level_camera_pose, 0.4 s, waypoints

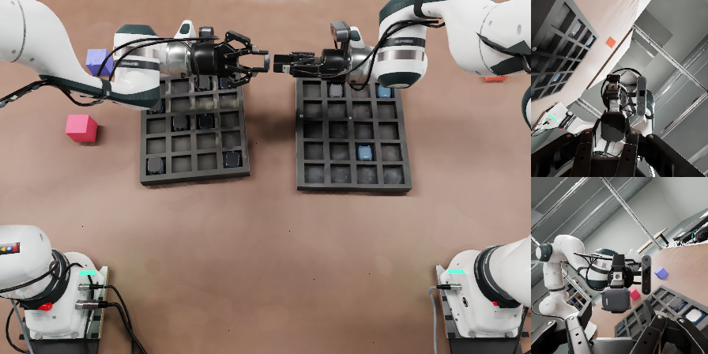R 13 767 576, -100 -1 4, 2 63 77, 78. L -14 764 579, 100 -1 -6, 3 -78 62, 38. Camera 1028, -1 94 34, 100 1 0
R503692394400499504502563577078 L497691395600499494503422562038

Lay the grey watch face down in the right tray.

R501694396400500505504564576079 L497695396600500495503423564001
